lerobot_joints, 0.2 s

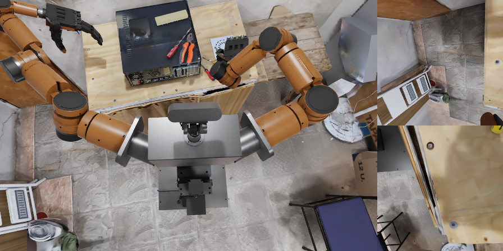R joints -1 88 136 85 -147 97 128, 488 -254 61, -11 -6 -99, -70 72 3, 9, tips -99 -81 142, -94 -108 139, -51 -99 131, -38 -90 42, -19 -109 35. L joints -148 -22 -103 21 -83 -125 -99, 473 591 260, -51 28 -81, 61 -54 -57, 151, tips -94 47 167, -181 206 117, -158 231 115, -36 90 44, -18 109 35. Camera -262 22 1280, 27 0 -96, -4 -100 -1
{"right_j1.pos": -0.7, "right_j2.pos": 88.3, "right_j3.pos": 135.6, "right_j4.pos": 84.8, "right_j5.pos": -147.3, "right_j6.pos": 97.2, "right_j7.pos": 127.7, "right_grip.pos": 6, "right_thumb_x.pos": -99.3, "right_thumb_y.pos": -81.1, "right_thumb_z.pos": 141.7, "right_index_x.pos": -93.6, "right_index_y.pos": -107.7, "right_index_z.pos": 138.5, "right_middle_x.pos": -51.1, "right_middle_y.pos": -98.8, "right_middle_z.pos": 131.4, "right_ring_x.pos": -37.7, "right_ring_y.pos": -90.5, "right_ring_z.pos": 41.5, "right_little_x.pos": -18.6, "right_little_y.pos": -108.8, "right_little_z.pos": 35.0, "left_j1.pos": -147.6, "left_j2.pos": -22.5, "left_j3.pos": -103.3, "left_j4.pos": 20.9, "left_j5.pos": -83.4, "left_j6.pos": -125.3, "left_j7.pos": -98.7, "left_grip.pos": 100, "left_thumb_x.pos": -94.1, "left_thumb_y.pos": 46.8, "left_thumb_z.pos": 166.6, "left_index_x.pos": -181.5, "left_index_y.pos": 206.3, "left_index_z.pos": 117.1, "left_middle_x.pos": -157.5, "left_middle_y.pos": 230.5, "left_middle_z.pos": 114.7, "left_ring_x.pos": -36.4, "left_ring_y.pos": 90.3, "left_ring_z.pos": 43.7, "left_little_x.pos": -18.3, "left_little_y.pos": 109.3, "left_little_z.pos": 35.4}

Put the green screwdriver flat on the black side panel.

{"right_j1.pos": 6.2, "right_j2.pos": 79.2, "right_j3.pos": 136.4, "right_j4.pos": 88.8, "right_j5.pos": -150.4, "right_j6.pos": 84.7, "right_j7.pos": 119.3, "right_grip.pos": 5, "right_thumb_x.pos": -99.6, "right_thumb_y.pos": -81.2, "right_thumb_z.pos": 141.6, "right_index_x.pos": -93.8, "right_index_y.pos": -108.0, "right_index_z.pos": 138.7, "right_middle_x.pos": -50.9, "right_middle_y.pos": -98.5, "right_middle_z.pos": 131.3, "right_ring_x.pos": -37.8, "right_ring_y.pos": -90.5, "right_ring_z.pos": 41.3, "right_little_x.pos": -18.6, "right_little_y.pos": -109.0, "right_little_z.pos": 35.5, "left_j1.pos": -147.6, "left_j2.pos": -22.5, "left_j3.pos": -103.3, "left_j4.pos": 20.9, "left_j5.pos": -83.4, "left_j6.pos": -125.3, "left_j7.pos": -98.7, "left_grip.pos": 100, "left_thumb_x.pos": -93.3, "left_thumb_y.pos": 46.3, "left_thumb_z.pos": 166.7, "left_index_x.pos": -181.0, "left_index_y.pos": 206.0, "left_index_z.pos": 117.8, "left_middle_x.pos": -157.0, "left_middle_y.pos": 230.2, "left_middle_z.pos": 115.5, "left_ring_x.pos": -36.5, "left_ring_y.pos": 90.4, "left_ring_z.pos": 43.6, "left_little_x.pos": -18.7, "left_little_y.pos": 109.5, "left_little_z.pos": 34.7}
